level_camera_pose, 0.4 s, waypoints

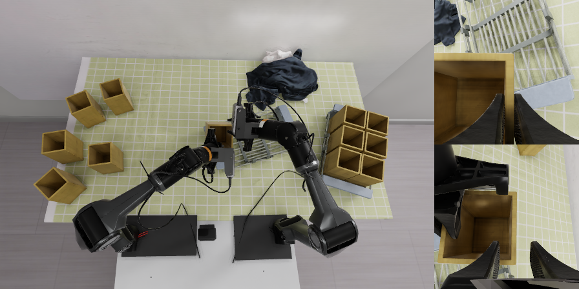R 74 687 320, -61 69 39, -2 -50 86, 30. L 42 759 268, 42 79 45, 1 49 -87, 6. Camera 982, 4 94 35, 100 -4 0
R519672330439569539498450586030 L510690317542579545501549413006

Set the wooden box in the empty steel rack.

R509680335439570539500451587030 L510690317542579545501549413000
